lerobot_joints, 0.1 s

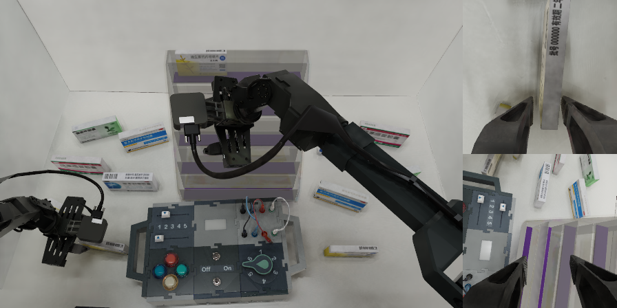R joints 38 9 -5 20 60 -72, 350 63 331, 14 52 -84, 94 18 27, 42. L joints 26 10 52 -22 33 142, 229 362 51, 2 -20 -98, -99 13 -4, 26. Camera 14 7 862, 49 2 -87, 3 -100 0
{"right_j1.pos": 37.7, "right_j2.pos": 9.0, "right_j3.pos": -4.7, "right_j4.pos": 19.9, "right_j5.pos": 59.9, "right_j6.pos": -72.1, "right_grip.pos": 63, "left_j1.pos": 25.6, "left_j2.pos": 10.0, "left_j3.pos": 52.2, "left_j4.pos": -21.5, "left_j5.pos": 33.1, "left_j6.pos": 141.6, "left_grip.pos": 39}

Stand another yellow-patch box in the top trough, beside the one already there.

{"right_j1.pos": 37.7, "right_j2.pos": 9.0, "right_j3.pos": -4.7, "right_j4.pos": 19.9, "right_j5.pos": 59.9, "right_j6.pos": -72.1, "right_grip.pos": 64, "left_j1.pos": 25.5, "left_j2.pos": 9.9, "left_j3.pos": 52.4, "left_j4.pos": -21.8, "left_j5.pos": 33.0, "left_j6.pos": 142.3, "left_grip.pos": 24}
